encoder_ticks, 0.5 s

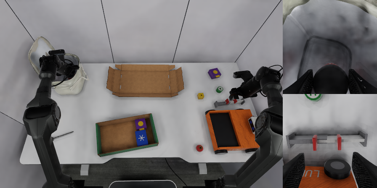R joints -22 120 -97 1 66 -30, 412 -472 99, 11 0 -99, 10 -99 1, 61. L joints 11 135 -122 -2 53 2, 575 408 100, 45 6 -89, 17 -99 1, 46. Camera 10 19 856, 49 -1 -87, -1 -100 0
1794,3414,941,2064,2802,1711,61,2168,3588,661,2021,2647,2073,46

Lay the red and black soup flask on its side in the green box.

1794,3414,941,2064,2802,1711,61,2168,3482,658,2021,2691,2072,42
